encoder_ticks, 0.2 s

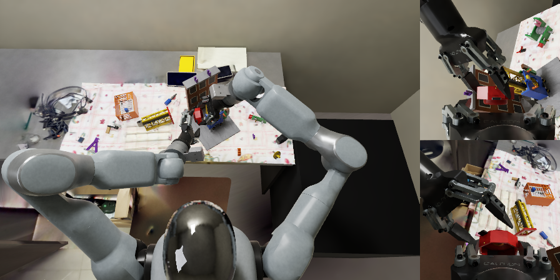R joints 40 52 -53 87 37 -35 -68, 526 17 320, 10 56 -82, 97 14 22, 65. L joints -89 -68 114 -133 -97 20 -42, 512 26 321, 85 -26 -46, -52 -22 -83, 87. Camera -1 -19 1221, 43 -1 -90, -2 -100 0
2507,2645,1445,3035,2469,1654,1275,65,1038,1277,3345,537,950,2276,1571,87

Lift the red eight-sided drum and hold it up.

2507,2645,1445,3035,2469,1654,1275,24,1051,1270,3348,551,957,2272,1571,87
